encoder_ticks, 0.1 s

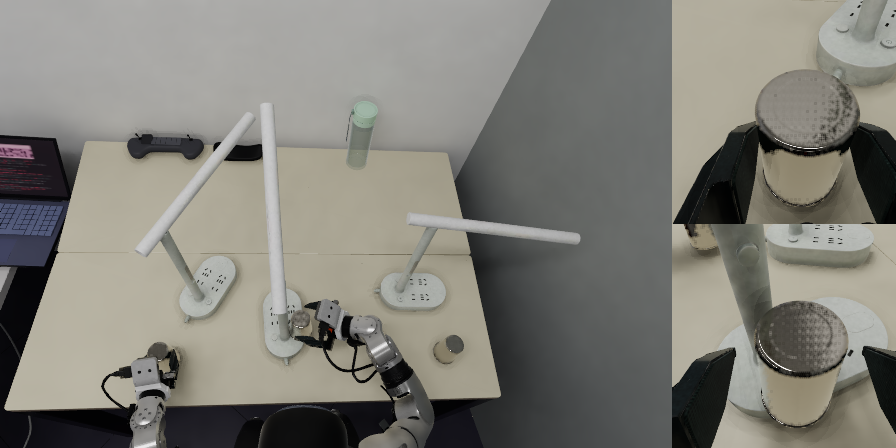R joints -36 -34 21 -8 23 37 51, 304 -21 96, 28 86 -42, 95 -31 -1, 72. L joints 20 31 34 -30 -35 42 -11, 251 300 68, 90 9 -43, 10 -99 0, 49. Camera 4 0 1023, 52 -10 -85, -7 -99 8
1633,1666,2291,1957,2311,2464,2625,72,2281,2395,2433,1711,1655,2520,1924,49

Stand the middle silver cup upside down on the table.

1628,1690,2311,1976,2295,2454,2609,72,2281,2395,2433,1711,1655,2520,1924,37
